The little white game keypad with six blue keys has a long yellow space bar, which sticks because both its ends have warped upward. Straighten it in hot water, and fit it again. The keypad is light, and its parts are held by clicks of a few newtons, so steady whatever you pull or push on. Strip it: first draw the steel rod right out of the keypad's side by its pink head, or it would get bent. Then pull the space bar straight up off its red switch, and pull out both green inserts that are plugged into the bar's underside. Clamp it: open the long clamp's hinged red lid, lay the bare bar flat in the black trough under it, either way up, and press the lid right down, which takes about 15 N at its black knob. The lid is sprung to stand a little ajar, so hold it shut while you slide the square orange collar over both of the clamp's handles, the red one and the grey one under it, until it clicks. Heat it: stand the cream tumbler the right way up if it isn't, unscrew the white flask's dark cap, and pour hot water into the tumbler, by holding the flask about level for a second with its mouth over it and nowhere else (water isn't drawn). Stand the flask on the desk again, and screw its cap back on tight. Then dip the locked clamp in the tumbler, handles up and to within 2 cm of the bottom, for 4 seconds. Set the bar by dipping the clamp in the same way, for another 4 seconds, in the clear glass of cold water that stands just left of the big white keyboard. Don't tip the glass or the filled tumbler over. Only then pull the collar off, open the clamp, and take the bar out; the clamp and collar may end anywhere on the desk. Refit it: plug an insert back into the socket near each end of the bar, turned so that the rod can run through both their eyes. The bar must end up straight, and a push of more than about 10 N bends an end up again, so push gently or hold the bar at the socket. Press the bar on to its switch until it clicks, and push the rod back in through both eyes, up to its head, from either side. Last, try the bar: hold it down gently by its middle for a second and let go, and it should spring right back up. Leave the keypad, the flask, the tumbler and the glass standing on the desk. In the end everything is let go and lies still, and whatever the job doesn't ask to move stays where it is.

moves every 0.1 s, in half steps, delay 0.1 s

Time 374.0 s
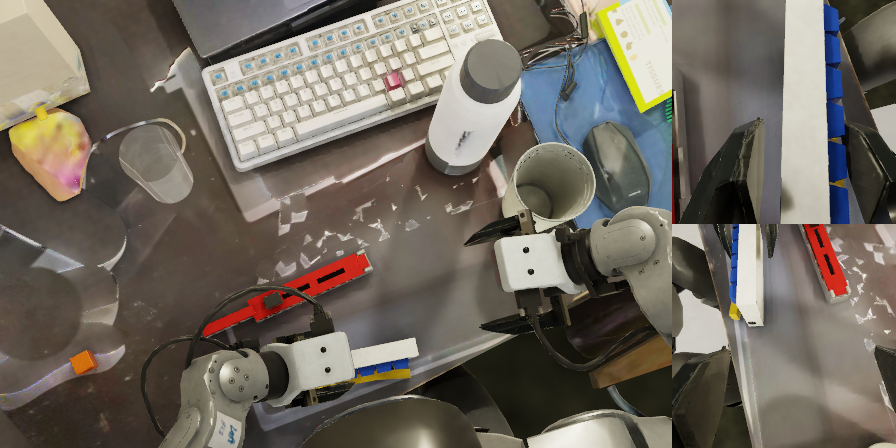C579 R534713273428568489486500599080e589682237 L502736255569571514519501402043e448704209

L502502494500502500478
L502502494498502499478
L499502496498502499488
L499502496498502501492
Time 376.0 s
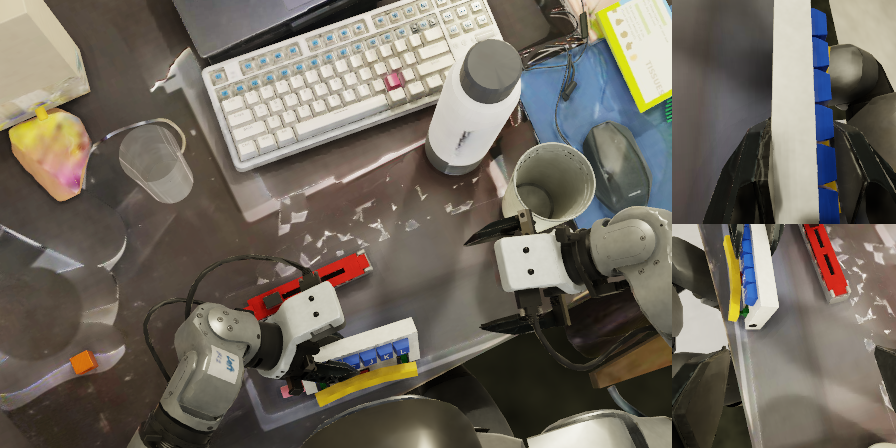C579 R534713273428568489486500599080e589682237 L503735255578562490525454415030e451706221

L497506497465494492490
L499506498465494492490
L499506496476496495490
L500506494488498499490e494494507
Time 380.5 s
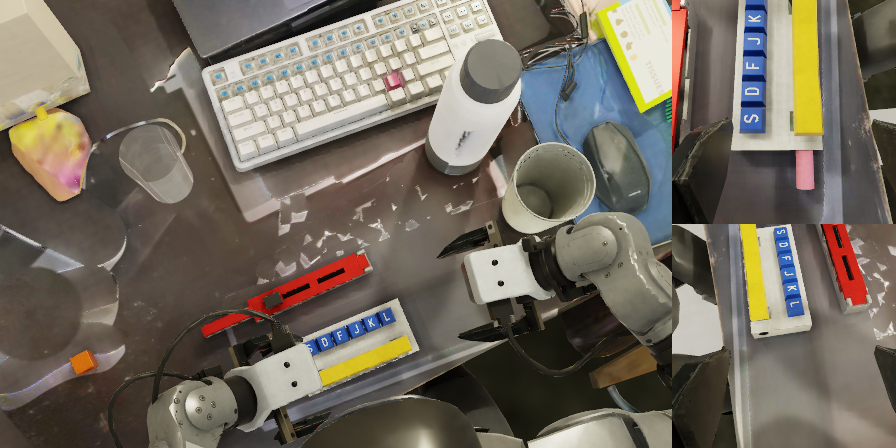C579 R528721270429569484478500597080e587686240 L492734250564573523535498406080e444699199

R481536486498490499500 L454506464503498505500
R481536486499490498500 L472500488
R479536486499490498500 L487496501
R481536486499490498500 L495498503
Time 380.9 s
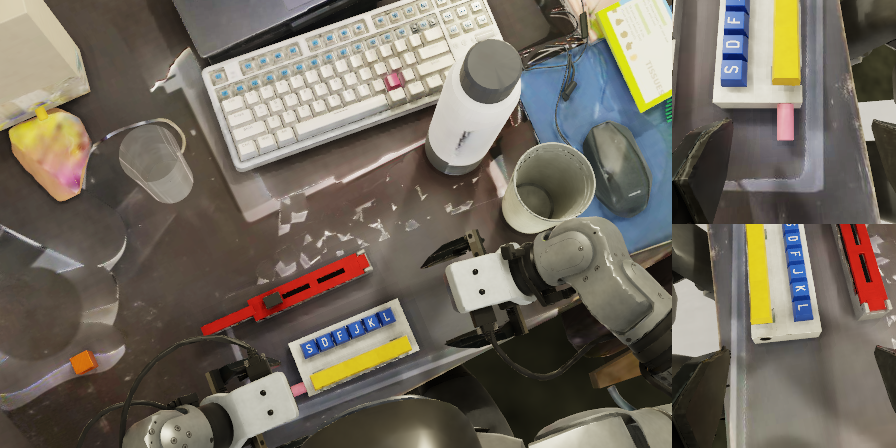C579 R525727269430569480473500596080e585689241 L486735245563574523536499407080e444693191

R489524488498492499500 L496500499
R491520489498494499500
R491518489500494500500 L496500499
R488518490500494500500 L497500497
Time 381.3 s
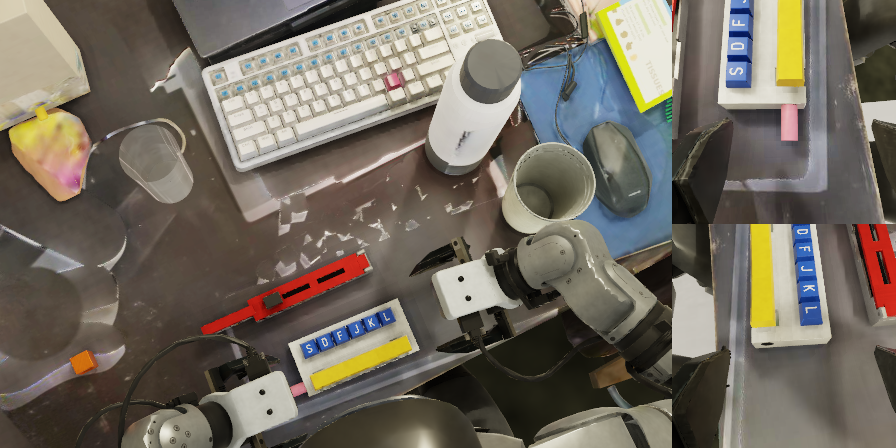C579 R523731268432569477469501595080e583692242 L486735245563574524536500407080e443693191

R490516491500494500500 L497500497
R488516490500494500500 L497500497
R488516490500494500500
R490514493
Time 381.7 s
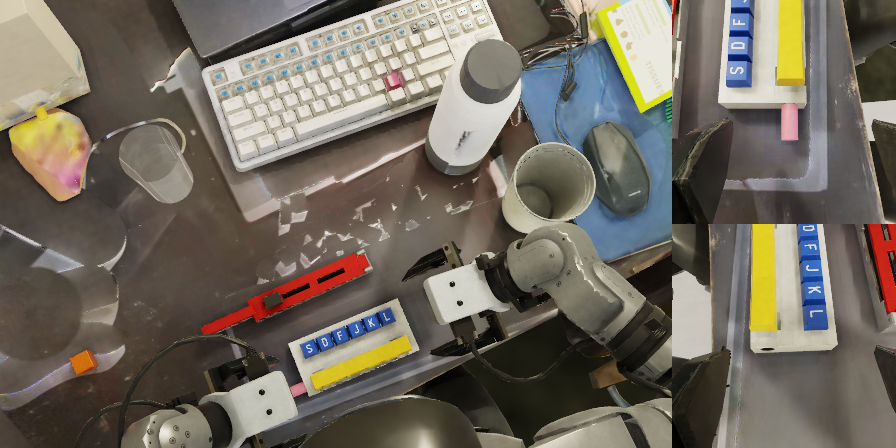C579 R521733267432569476467500594080e582693243 L486735245563574524536500407080e443693191

R493508494
R497504495
R497500495
R497500495
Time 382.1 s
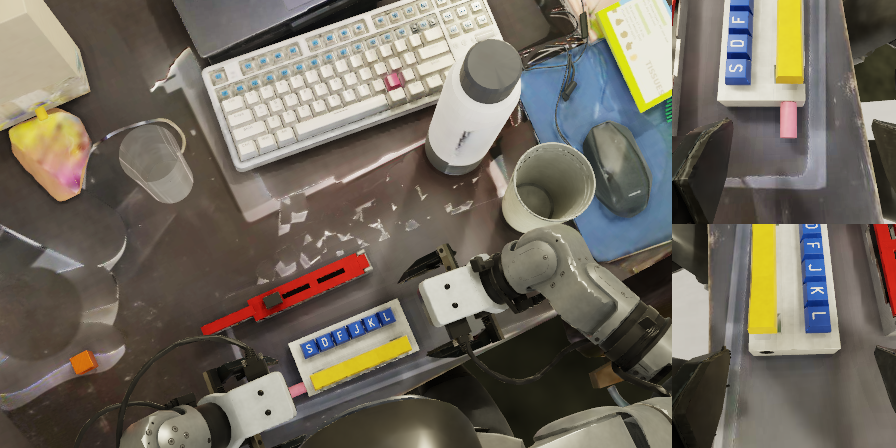C579 R520735266433570475466500594080e581694243 L485735245563574524536499407080e443693191

R497500495
R497500495
R497500495
R497500495
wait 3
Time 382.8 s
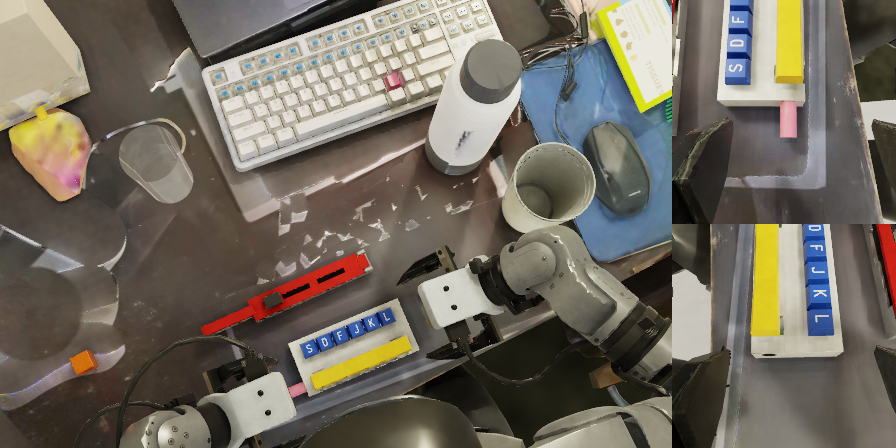C579 R520735266433569475465500594080e581694243 L485735245563574524536499407080e443693191

hold
R494512498497500503500 L503512505500500500460
R487522496496500507500 L504522507500502500460
R485528496495500509500 L508528509500502500464
R487526494497498510500 L507528504502502501484
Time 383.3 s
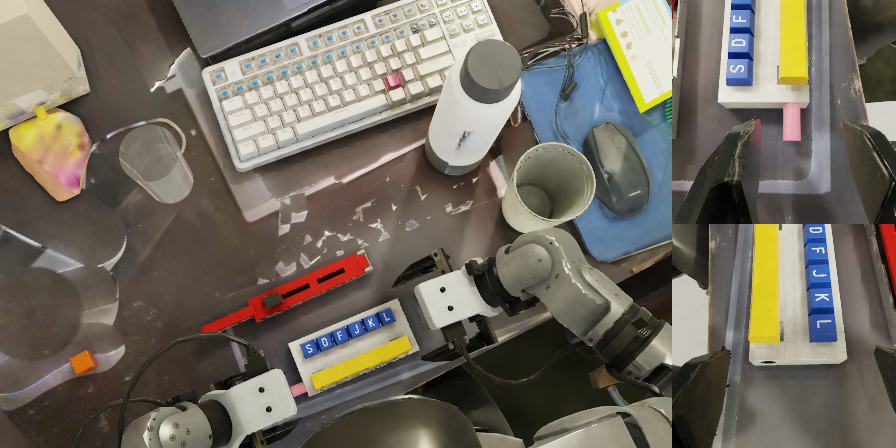C579 R518737265431567474465501594080e580695243 L486737246563574524536499407041e444694192

R491522495498498508500 L507524504502500501494
R495514496 L503516503
R494510498499500504500 L505512504
R492510498496500505500 L505512504
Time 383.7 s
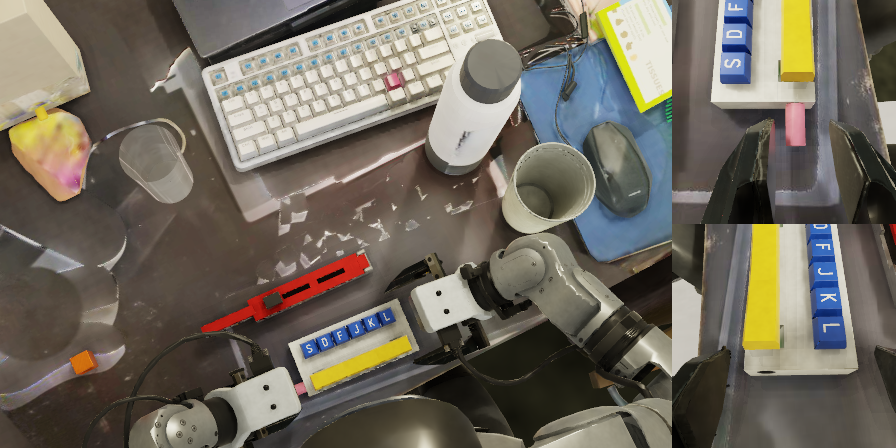C579 R517740264428564472465501594080e578698242 L487740246563574524536500407030e445695193

R490514497496500505500 L505514506
R493516496496500505500 L505516506
R495512496 L505512504
R497506497 L506508502
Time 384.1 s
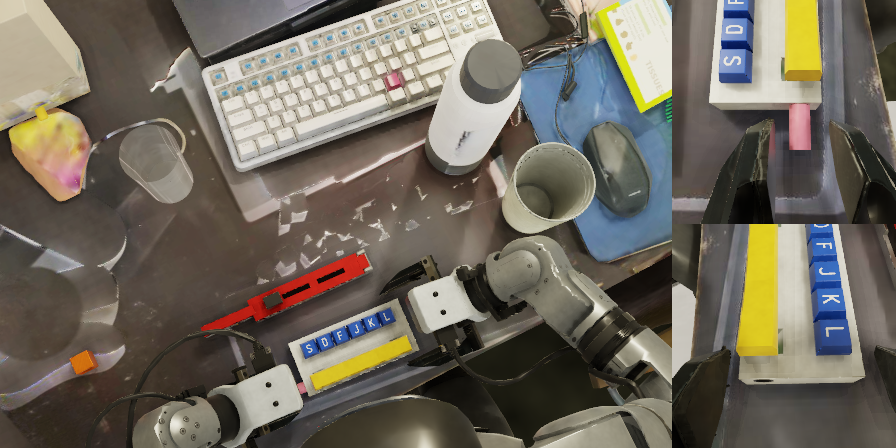C579 R515742264426561472465501594080e577699242 L487742247563574524536500407030e445697193

L504504501
R498500499499500502474 L504502501502502501470
R498500499499500502474 L501502502502502501470
R498500499499500502485 L502500501502502501484
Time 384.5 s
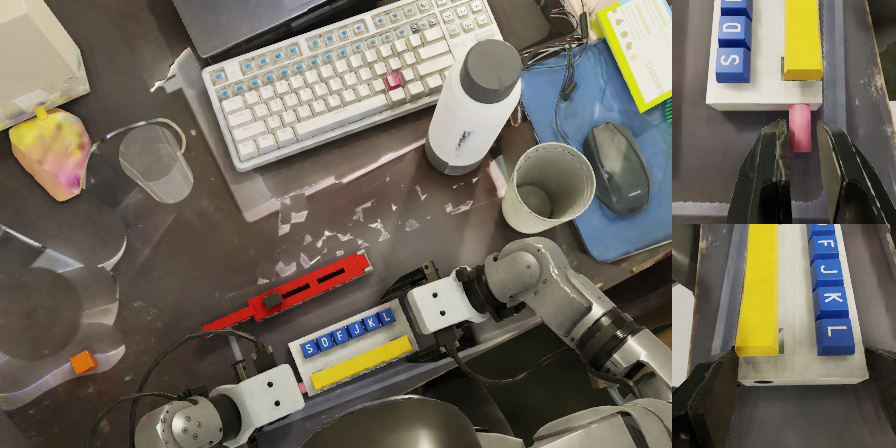C579 R515743264426561472465501594067e576699242 L487743247563574524536500407014e445697194

R500502500500500500491 L502502501500502500490
R500502500500500500491 L502502501500500500490
R500500500500500500491 L502500501500500500490
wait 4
L494502498
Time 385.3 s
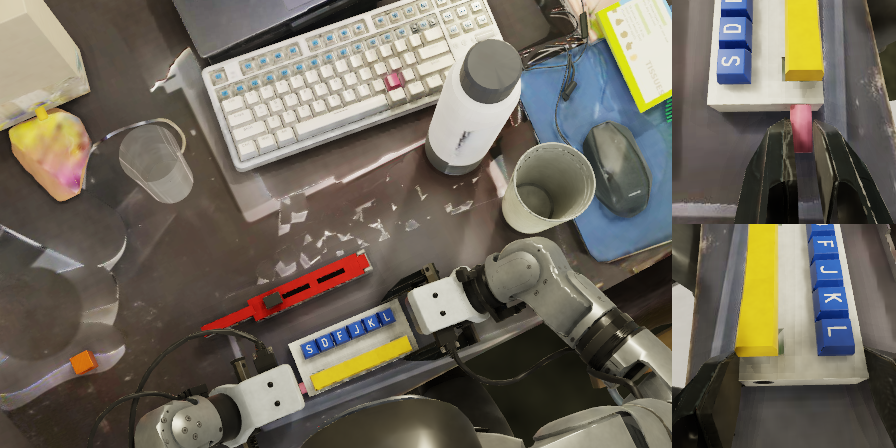C579 R515743264426561472465501594064e576699242 L487743247563574524535500406012e445697194

L485502496
L471500492500504500490
R500500500500502500490 L461502491
R502500499 L453502489
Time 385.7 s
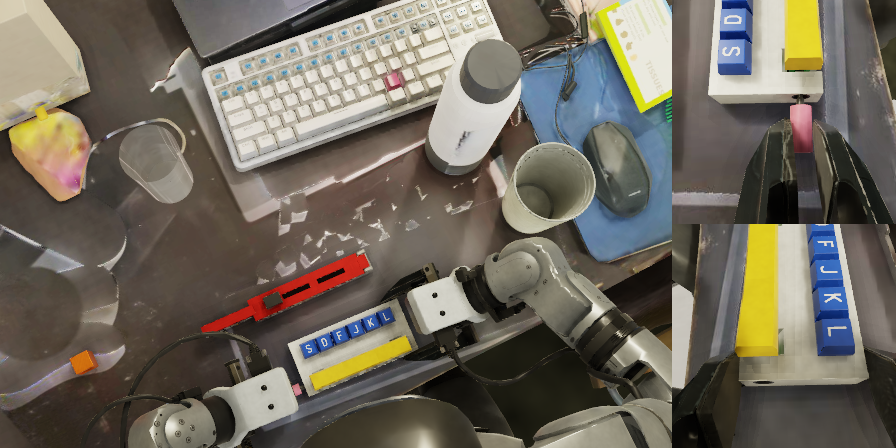C579 R515743264426561472465500594064e576699242 L485743247563573524535501406012e445695193

R502500499500504500490 L450502486499502502490
R504500499 L444500486
R506500502 L441500487499502502490
R506500502501504498490 L437500486499502502490
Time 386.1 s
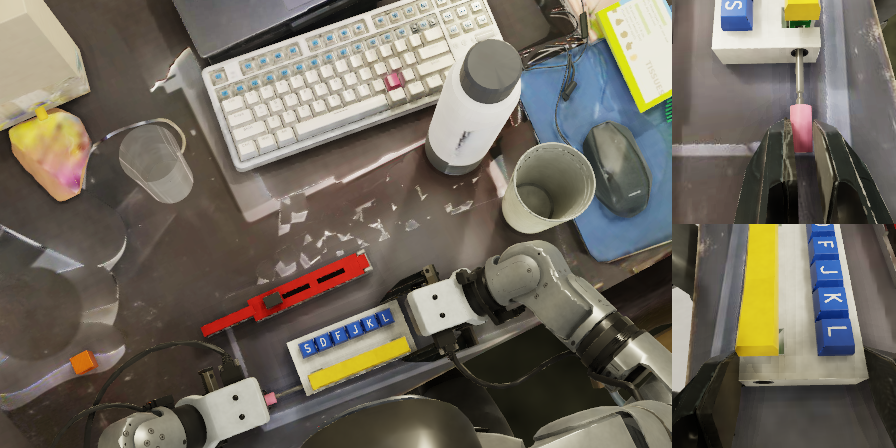C579 R515743264425560473466500594064e576699241 L478743244564573524533502406012e443692191

R508500502 L435502487499504502490
R508500502499506498490 L435500487
R507500504 L435500487
R508500502 L435500487498502501490
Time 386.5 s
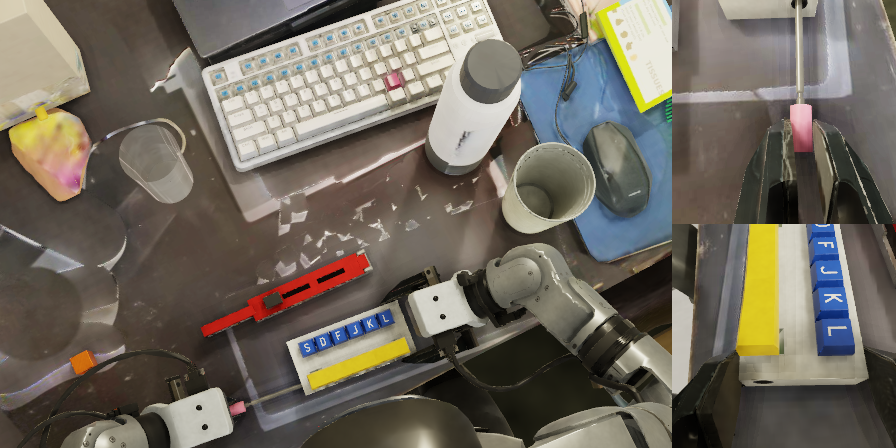C579 R515742263424560474468500595064e577699241 L469743242565573522531502405012e441689190

R508500502501504498490 L442500492
R508500502 L458500494
R507500504 L462498495
R507500504501504498490 L463498498499500504490
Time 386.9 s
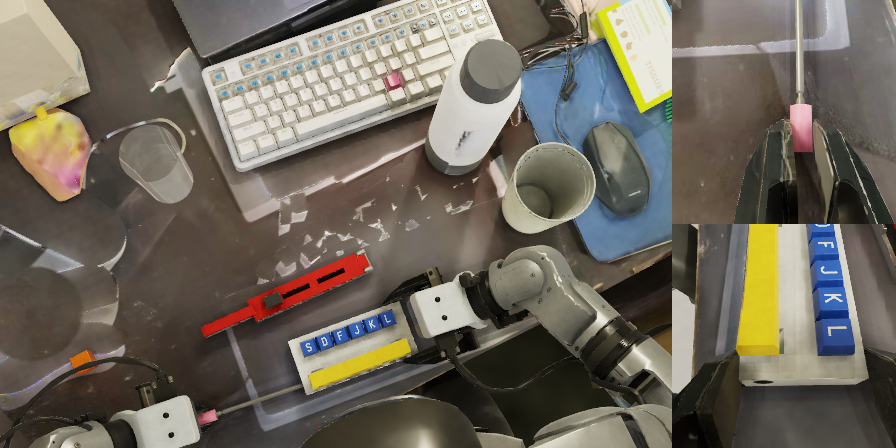C579 R515742263424560475469500595064e577699240 L461744240565573520529501404012e441688191

R505500504 L463498498
R505500504 L467498499
R505500504 L470498497
R505500504 L471496498
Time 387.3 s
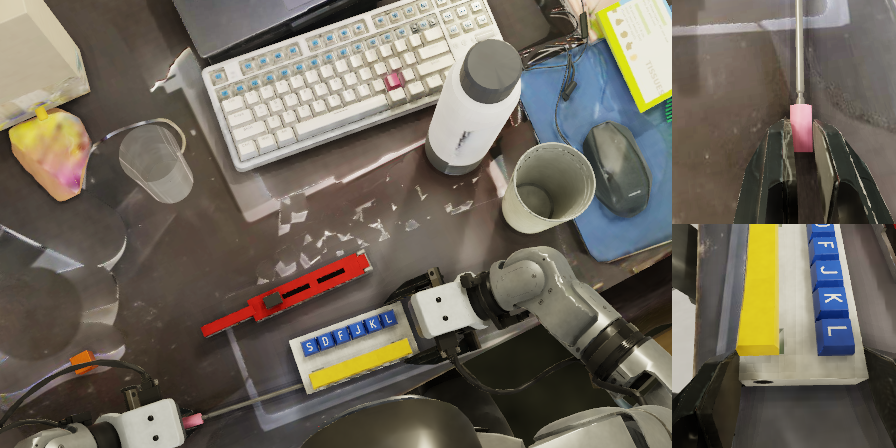C579 R516742263424561475469501595064e577699240 L457744239565574519528500404012e440688192

R505500504 L479500502501498502490
R503502503 L486506506503498505490
R503502503 L490508505500498506490
R503502503 L494506500
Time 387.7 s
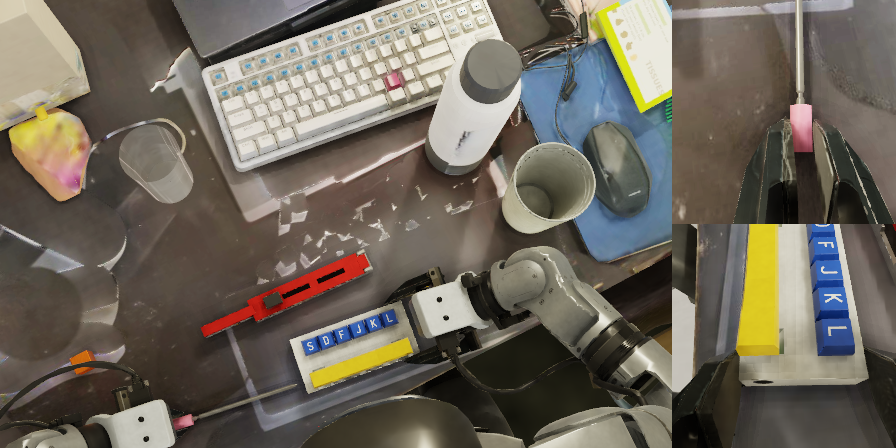C579 R516742263424561476470500595064e577699240 L455745239564575519528500404012e440688192

R503500503 L494502500
R503502503 L494502500
R503502503 L492502500
R503502503 L492502500
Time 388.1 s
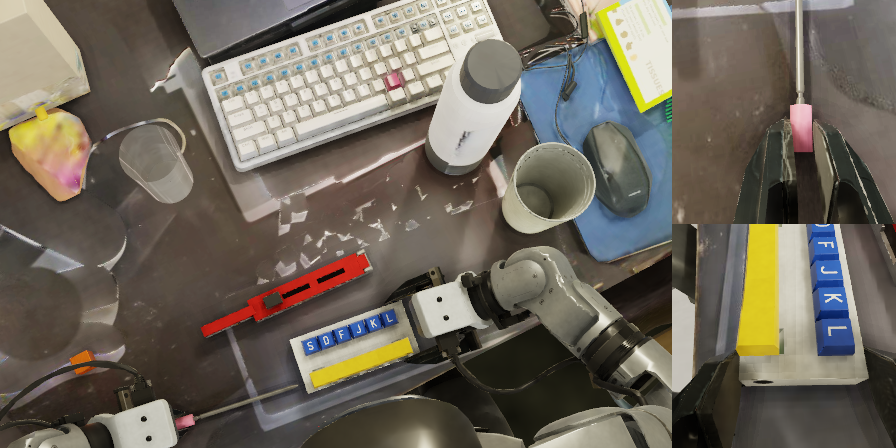C579 R516742263424561476470500595064e577699240 L455745239564575519528501404012e440688192

R503502503 L492502500
R503502503 L492502500
L492502500
L492502500
L494502500
L494500498
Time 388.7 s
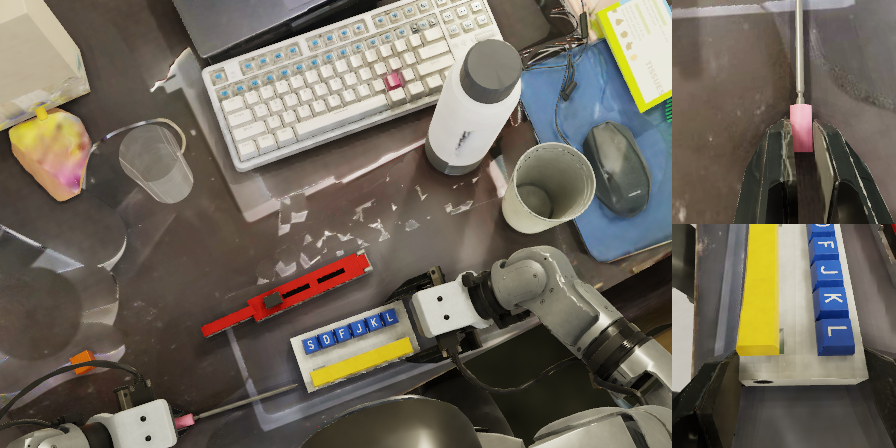C579 R516742264424561476470500595064e577699240 L455745239563575519528501404012e440688192

L494500498
L494500498499498502521
L496500499499498502521
L496500499500500500516
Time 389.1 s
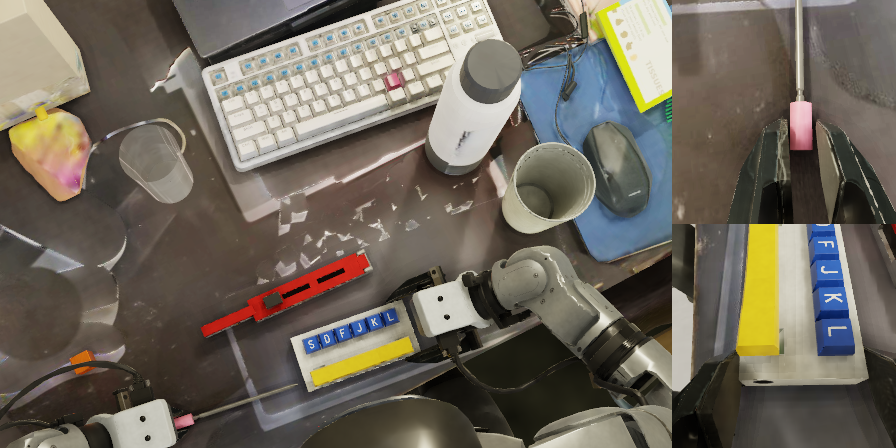C579 R516742264424561476470500595064e577699240 L455745239563575519528500404022e440688192

L497500503
hold
hold
hold
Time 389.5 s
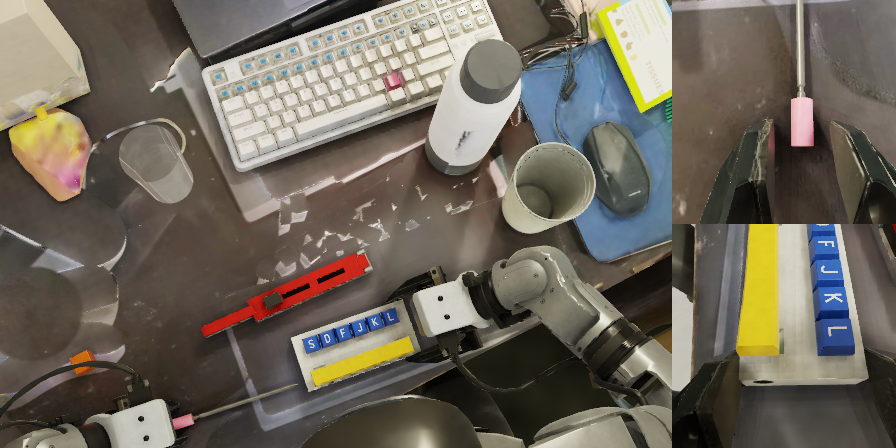C579 R516742264424561476470500595064e577699240 L454745239563576519528501404031e440687192

L502458501
L506418502
L534414518506500493500
L564434539512500487500
L574460538511498484500
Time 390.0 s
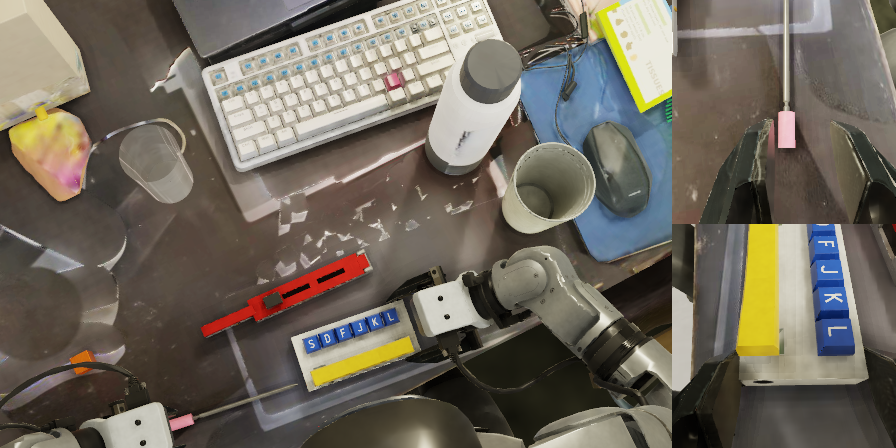C579 R516742264424561476470500596064e577699240 L457736238563575517528499404031e438681190

L577472530508498486500
L582478528506500485500
L583482524504500487500
L585482522504500487500
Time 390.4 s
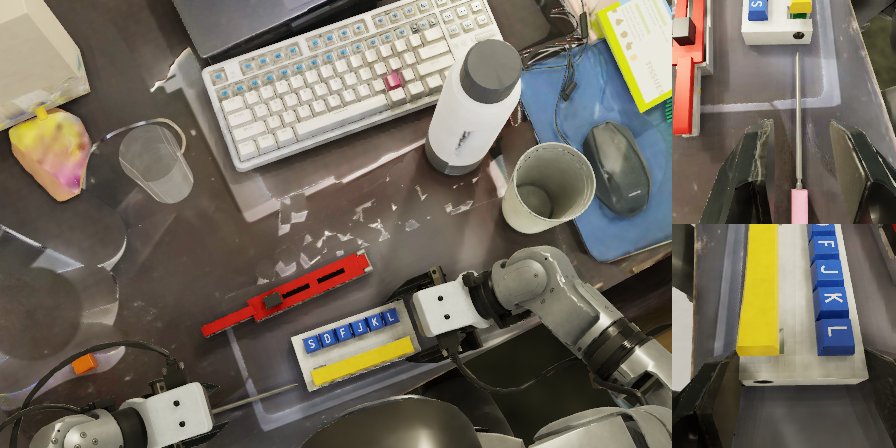C579 R516742264424561476470500596064e577699240 L469731244568570522529501404031e438683191

L586484521502500486500
L586486519502502486500
L585494516501502488500
L585500514501502490500
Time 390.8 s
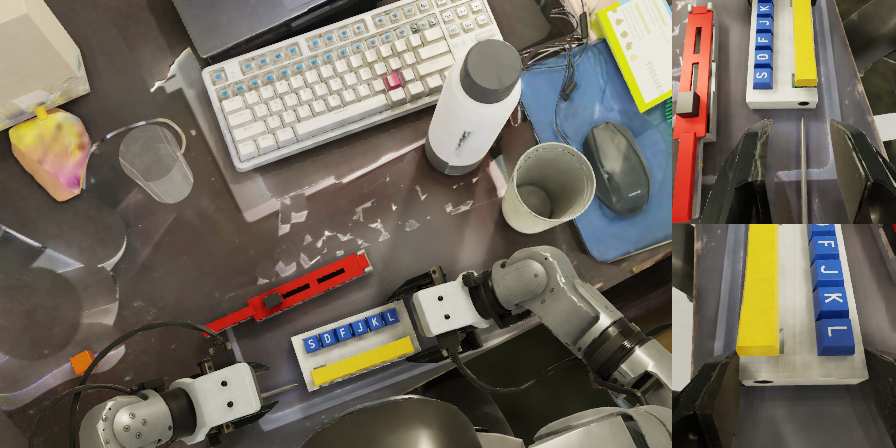C579 R516742264424561476470500596064e577699240 L483729249573564524530502405031e439688194

L578504512500502494500
L555504505
L545508503
L541508503
